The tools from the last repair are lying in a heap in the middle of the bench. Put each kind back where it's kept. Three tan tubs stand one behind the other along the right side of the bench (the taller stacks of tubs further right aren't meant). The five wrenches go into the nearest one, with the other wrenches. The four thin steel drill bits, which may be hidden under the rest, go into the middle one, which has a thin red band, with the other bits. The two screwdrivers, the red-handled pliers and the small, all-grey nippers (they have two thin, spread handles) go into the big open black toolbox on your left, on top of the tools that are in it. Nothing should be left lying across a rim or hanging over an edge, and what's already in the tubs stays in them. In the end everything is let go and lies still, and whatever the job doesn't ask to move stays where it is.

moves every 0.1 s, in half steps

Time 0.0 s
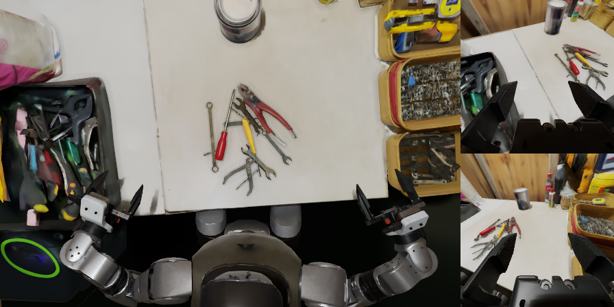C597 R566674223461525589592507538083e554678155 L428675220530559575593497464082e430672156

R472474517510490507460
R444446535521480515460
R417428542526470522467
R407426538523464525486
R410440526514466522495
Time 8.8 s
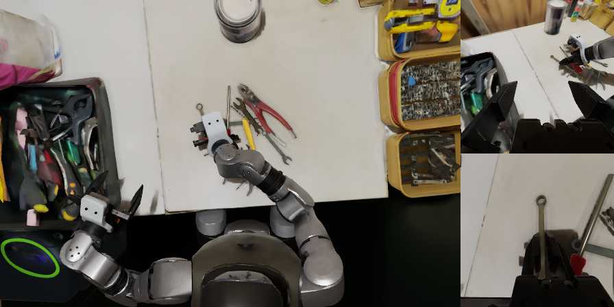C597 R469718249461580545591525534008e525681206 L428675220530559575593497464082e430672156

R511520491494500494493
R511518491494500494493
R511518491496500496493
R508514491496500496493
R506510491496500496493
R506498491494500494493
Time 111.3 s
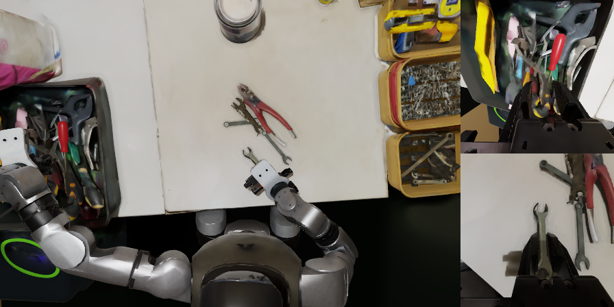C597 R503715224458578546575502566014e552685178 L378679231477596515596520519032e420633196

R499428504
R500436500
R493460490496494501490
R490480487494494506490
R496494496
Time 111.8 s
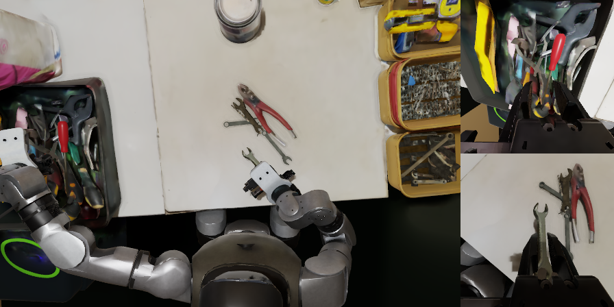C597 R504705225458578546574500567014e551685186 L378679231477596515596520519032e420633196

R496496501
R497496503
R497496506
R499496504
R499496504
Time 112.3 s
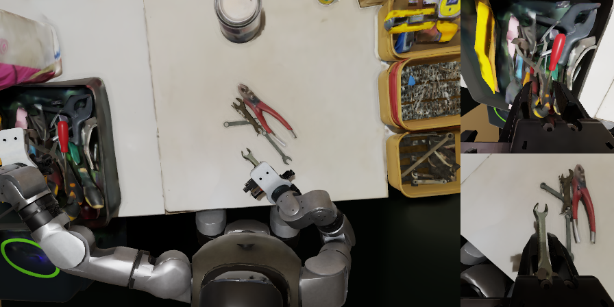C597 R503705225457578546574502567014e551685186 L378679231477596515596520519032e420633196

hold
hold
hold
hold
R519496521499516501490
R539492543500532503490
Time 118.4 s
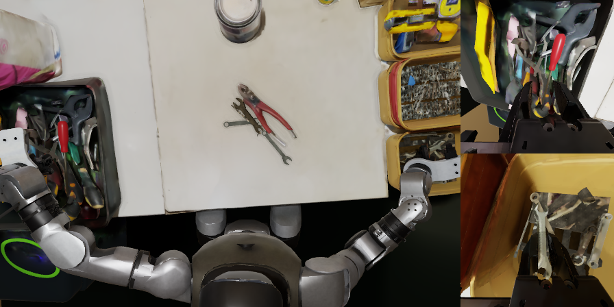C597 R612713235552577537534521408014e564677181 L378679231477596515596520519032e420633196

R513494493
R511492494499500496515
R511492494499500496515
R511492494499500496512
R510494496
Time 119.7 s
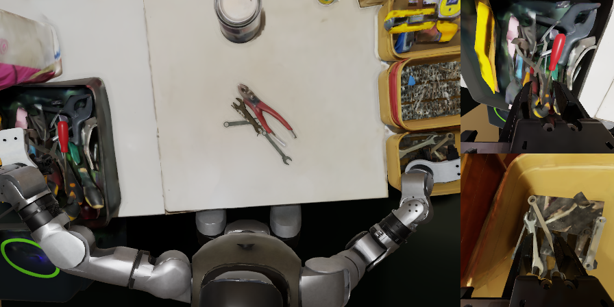C597 R614712233554577536534519408027e565677180 L378679231477596515596520519032e420633196

R500432503500504503500
R493400510501498501507
R486390514504492499506
R478406523503478489500
R468424536504468482500
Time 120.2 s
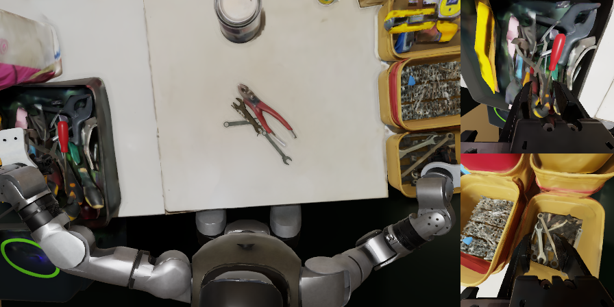C597 R613694235556575537537517409033e569673183 L378679231477596515596520519032e420633196

R459450544503462477500
R454464550504460476500
R448476550503458477500
R448482544500458477500
R442488539498458479500
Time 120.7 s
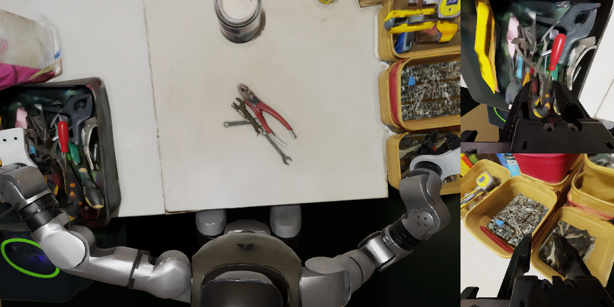C597 R603685246553563557567510427033e569672182 L378679231477596515596520519032e420633196

R438492537498458479500e496506501
R434494533498458479500
R431498530497458480500
R424504526496456484500
R422510522494456486500
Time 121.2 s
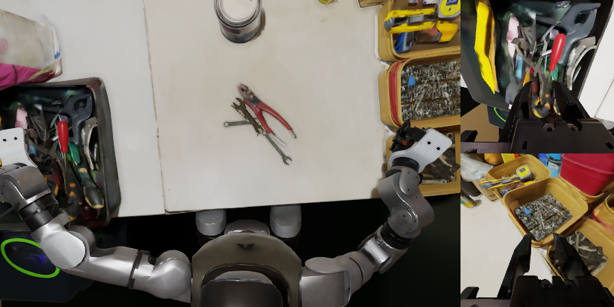C597 R590684252542558570586498450033e569672181 L378679231477596515596520519032e420633196

R421516515493456487500
R418522509493456487500
R419528499491458492500
R419532494490460493500
R443524495493472496500
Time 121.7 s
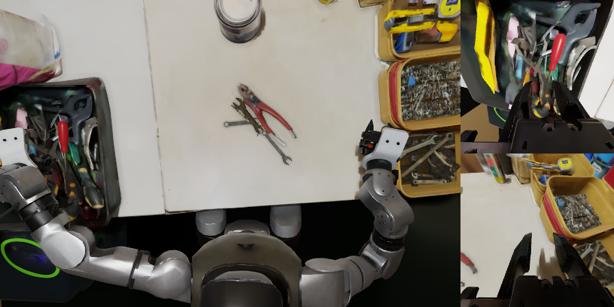C597 R572689253522560577598489481033e570672179 L378679231477596515596520519032e420633196

R445528491491474497500
R440532484489472497500
R446528484490474499500
R445530479489472500500
R442532474489470500500
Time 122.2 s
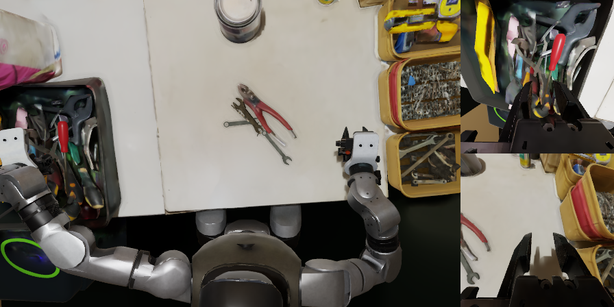C597 R560695249507565575599486503033e570671177 L378679231477596515596520519032e420633196

R446530475490474502500
R445526474490474502500
R440526470490472502500
R445526468492474503500
R444526462490474504500
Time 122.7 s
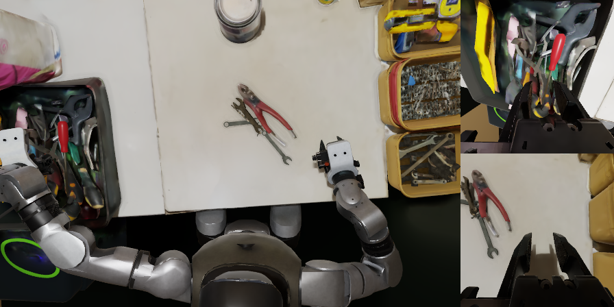C597 R547701242490572569596488526033e570671174 L378679231477596515596520519032e420633196

R442522460490472504500
R444520462490472504500
R444518457492472506500
R446516455492474506500
R447514457492476506500
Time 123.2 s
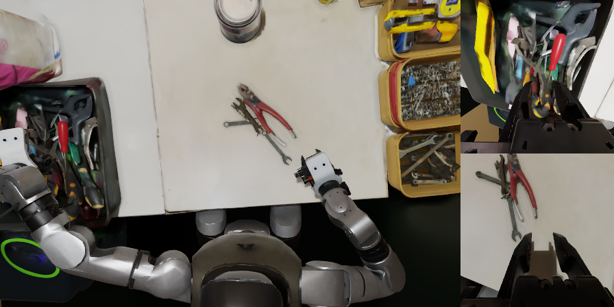C597 R535705233475576560589493546033e571669171 L378679231477596515596520519032e420633196

R463508472494484506500
R470512476494486506500
R473514482496488504500
R472514483496490504500
R476512485497492503500e504492504
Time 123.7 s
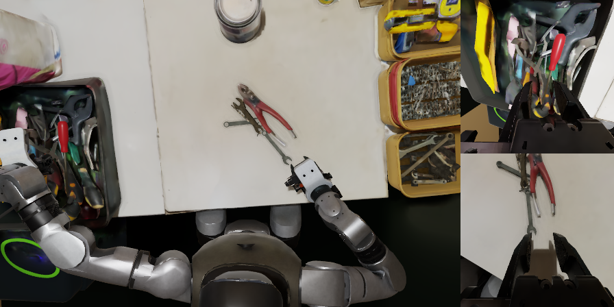C597 R528708227466578553582497557033e571669171 L378679231477596515596520519032e420633196

R479508490499494504500e507490504
R480506492499494504500
R482506493497496506500
R487508493499496504500
R487508493499496504500
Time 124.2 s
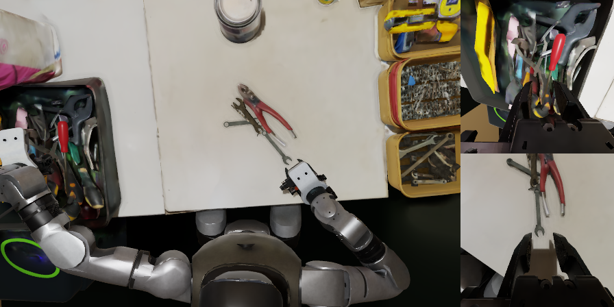C597 R525709225462578550579499561033e572667172 L378679231477596515596520519032e420633196

R489506494
R491506497
R494504500e503498506
R496502501e503496506
hold
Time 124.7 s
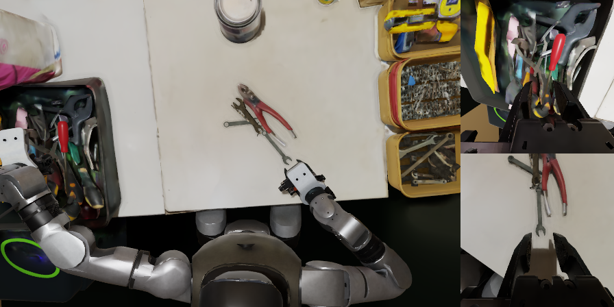C597 R525710224463578550579498562033e572667172 L378679231477596515596520519032e420633196

R493500499
R496500499
hold
hold
hold
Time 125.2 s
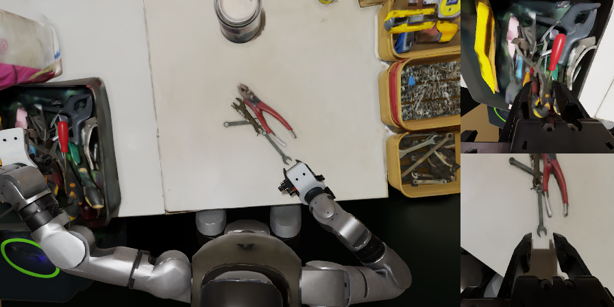C597 R524710224462578550579499561033e572667172 L378679231477596515596520519032e420633196

hold
R489518511497496503488
R480536523496494504488
R482542524497494503492
R490538516
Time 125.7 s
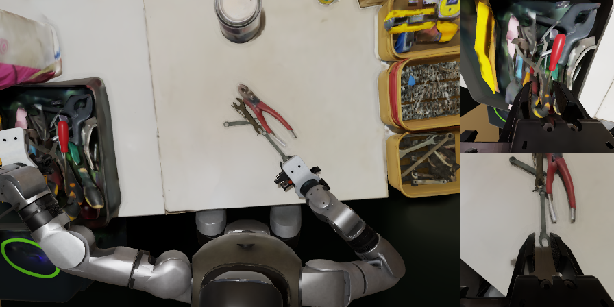C597 R521714227458577548578503563021e571670176 L378679231477596515596520519032e420633196

R493530513
R490526516
R493522513
R493518513
R500514506
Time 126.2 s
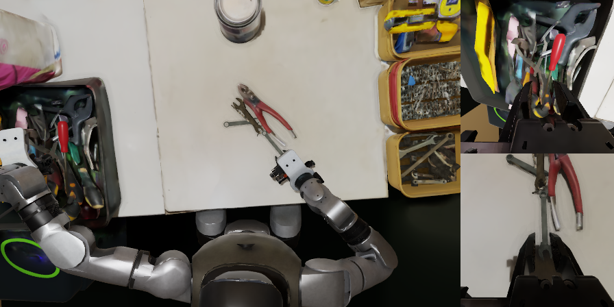C597 R518718231457576548577504563021e568673178 L378679231477596515596520519032e420633196

R504514499
R508514494497500494479
R510514493496500493479
R514512497497502492491
R516512496497502492492
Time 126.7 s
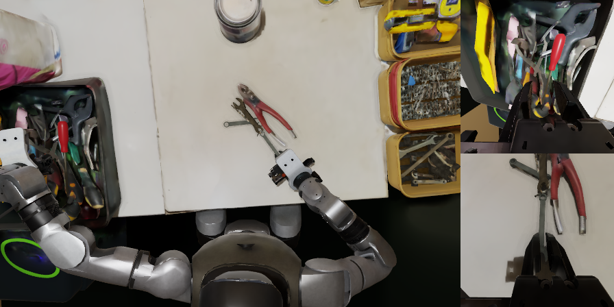C597 R517718231455575548577505564009e568674179 L378679231477596515596520519032e420633196

R514512497497502492492
R516512496497502492492
R517510494497500492492
R517506491497500492492
R518492493497502492492
R517480491497502494492
R510450493
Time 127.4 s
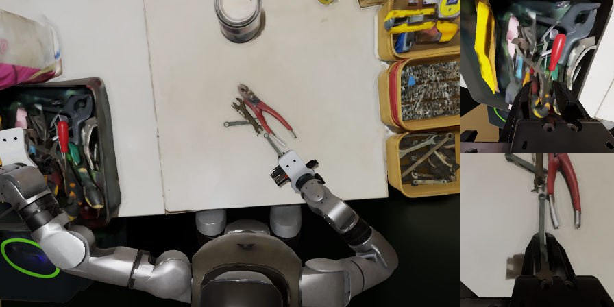C597 R519717230459578548578503563008e568673179 L378679231477596515596520519032e420633196

R504422499
R501406499
R501404499
R501438496
R501472493e510484515
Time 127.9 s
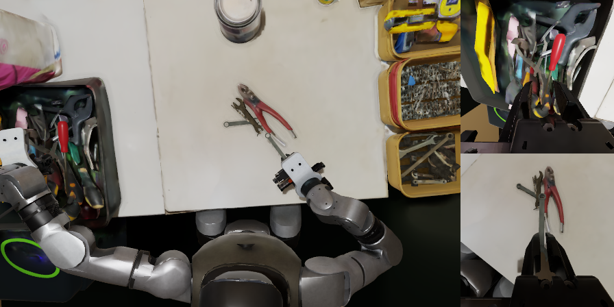C597 R519700230458577548577503563008e570671185 L378679231477596515596520519032e420633196

R504496496
R503498500
R499498501
hold
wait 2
R527496518501510496492
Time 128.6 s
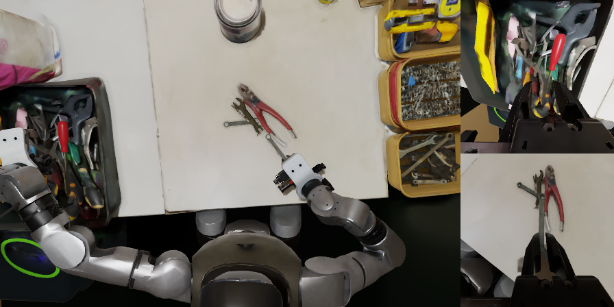C597 R520700230458577548577502563008e570670185 L378679231477596515596520519032e420633196

R553492535503522494492
R567488546503528494492
R570484546504530496492
R573480543504532496492
R575480540504532496492
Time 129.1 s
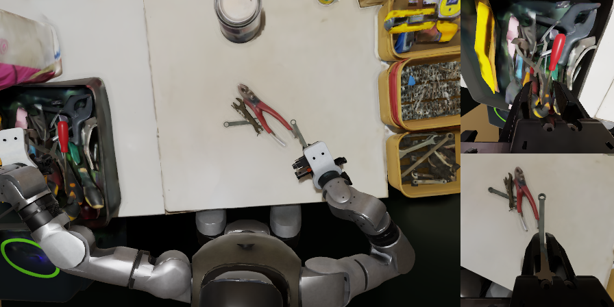C597 R534697238473578556588497547008e573665184 L378679231477596515596520519032e420633196

R577476539506532497492
R581474537506532497492
R581472535506532497492
R584468532508532497492
R584466529508534497492
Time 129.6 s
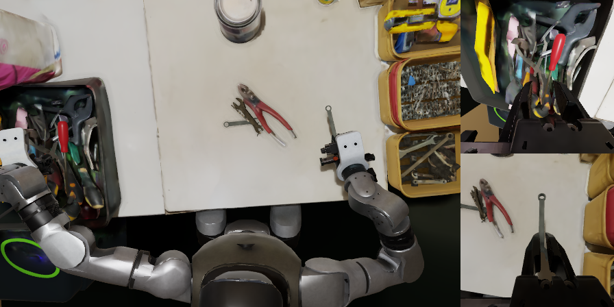C597 R550693245488577563596494526008e576661182 L378679231477596515596520519032e420633196

R584464526508534497492
R585462522507534499492
R588462516508534500492
R586460515508532500492
R586462509508532500492
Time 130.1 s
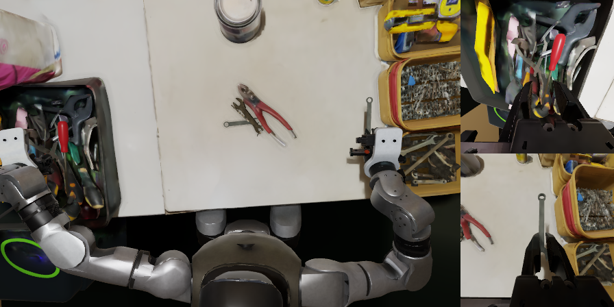C597 R567686249504574567600492502008e577658180 L378679231477596515596520519032e420633196

R588464502506534500492
R582470496506532500492
R583472489503534500492
R586480481500536503492
R578482481500532503492
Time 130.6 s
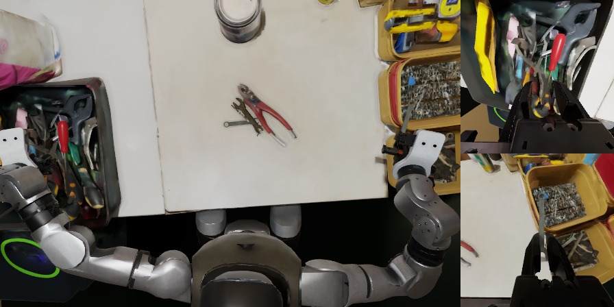C597 R584682246519574565597494478008e578655178 L378679231477596515596520519032e420633196

R576490474499532504492
R576496465496532504492
R568498465493530504492
R565500460493530504492
R563506453492532509492
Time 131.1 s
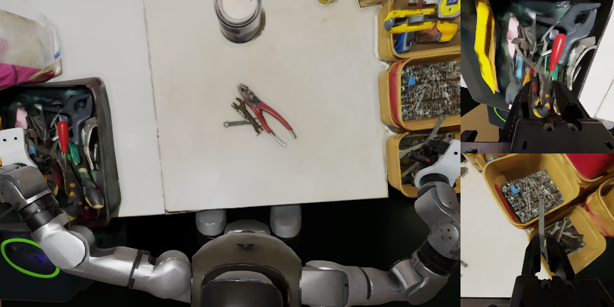C597 R598683239529578555590496457008e578654175 L378679231477596515596520519032e420633196

R556508457493528507492
R550514454493528510492
R550522449493530510492
R548524451492528509492
R535540464494522506492
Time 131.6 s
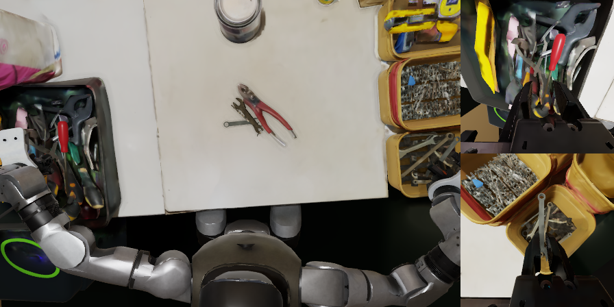C597 R607689229532584544580501440008e578654173 L378679231477596515596520519032e420633196

R529556473494516503492
R527562479496514501492
R521556484497508497492
R514546494
R508538497
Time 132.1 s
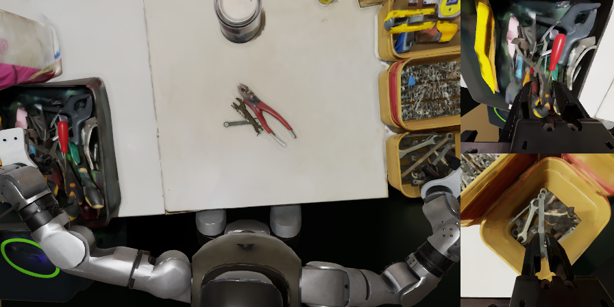C597 R609702226533585540576502435008e576659171 L378679231477596515596520519032e420633196

R507528499
R506522500
R507512501
R507508499499498496492
R507508499
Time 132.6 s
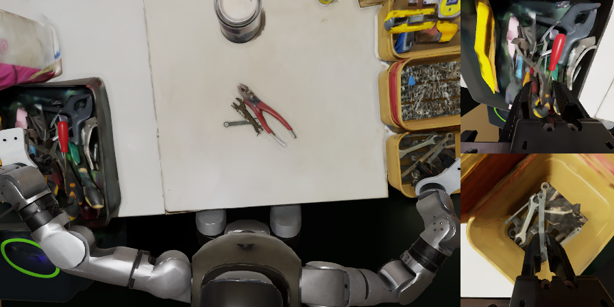C597 R609706226533585540577501436008e575661171 L378679231477596515596520519032e420633196

R506508497
R507510499501500496492
R504510499
R506508500501498496492
R506502497
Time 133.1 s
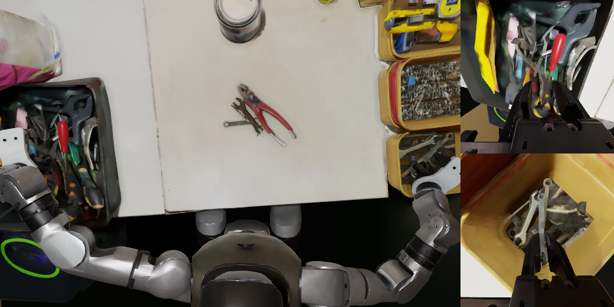C597 R608709227533585542577502436008e575662171 L378679231477596515596520519032e420633196

R508500497
R508498494499500496515
R507496496497502497515
R507496496497502497512
R507496496
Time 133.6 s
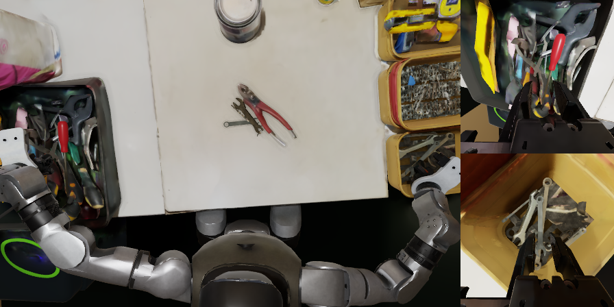C597 R609709226533585541577500437022e575662171 L378679231477596515596520519032e420633196

R507496499
R504496499
R504498499
hold
hold
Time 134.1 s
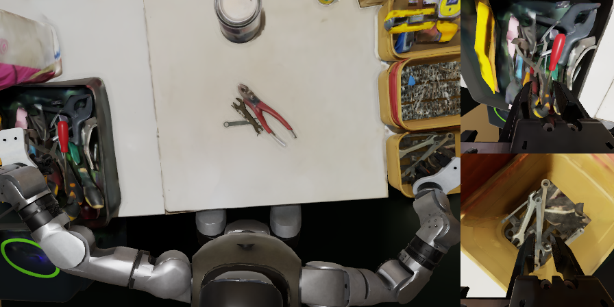C597 R609709226534585541577500436022e575661171 L378679231477596515596520519032e420633196

hold
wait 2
R503462497500502500500
R507422496500506503500
R489394506501498504510
R473386519503488503510
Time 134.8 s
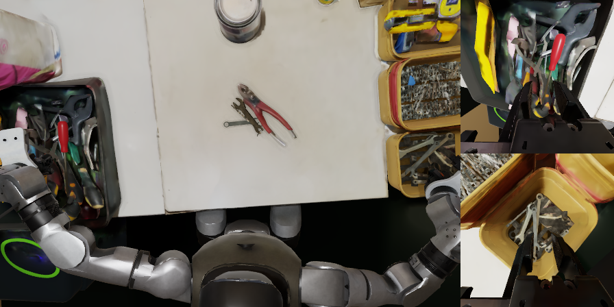C597 R611696226536585539576497436029e577657172 L378679231477596515596520519032e420633196

R451420533506474500506
R437448547507466496500
R445478542506470497500
R441488543506470497500
R435494546506468497500
